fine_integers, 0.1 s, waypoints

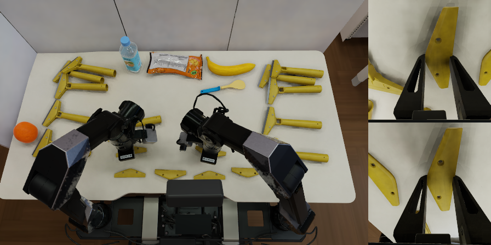R 208 -66 30, 0 0 -100, 97 -23 0, 29. L 218 209 28, 0 0 -100, -98 -20 0, 29. Camera -3 2 857, 36 2 -93, 1 -100 -2
20796,-6595,2963,24570,19536,-72,2949,21795,20867,2792,24279,-19894,-31,2930

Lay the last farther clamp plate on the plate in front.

20197,-6511,3272,28164,13925,98,1806,20233,20843,3132,23590,-20702,18,1771
